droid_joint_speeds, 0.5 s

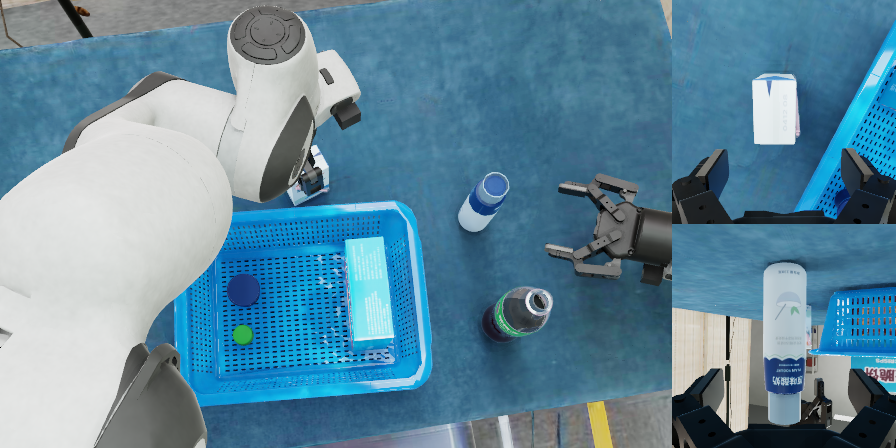R joints -52 56 8 -112 61 105 -30, 452 -380 111, 38 89 -26, -92 39 0, 85. L joints -28 36 3 -112 -3 148 -1, 557 -15 178, 0 -1 -100, -92 -39 0, 76. Camera 216 -38 1086, 26 -3 -97, -11 -99 0

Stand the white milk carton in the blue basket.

[0.00, 0.00, 0.00, 0.00, 0.00, 0.00, 0.00, 0.00, 0.00, 0.04, 0.00, 0.00, -0.01, 0.03, 0.01, 0.11]
